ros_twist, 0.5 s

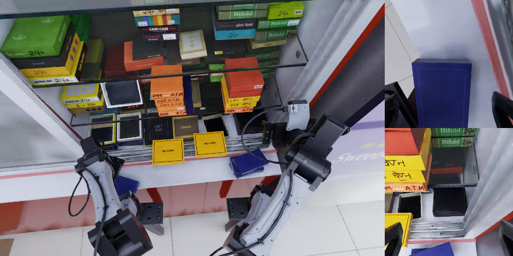R 193 -271 314, 85 2 -53, 3 -100 2, 98. L 118 317 70, 7 17 -98, 94 -33 2, 97. Camera -147 15 896, 50 -2 -87, -5 -100 -1

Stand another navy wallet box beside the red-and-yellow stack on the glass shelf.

right_twist: {linear: {x: 0.000, y: 0.000, z: 0.000}, angular: {x: 0.00, y: 0.00, z: 0.00}}
right_gripper: {position: 0.098}
left_twist: {linear: {x: 0.004, y: 0.002, z: 0.000}, angular: {x: 0.00, y: 0.00, z: 0.00}}
left_gripper: {position: 0.098}
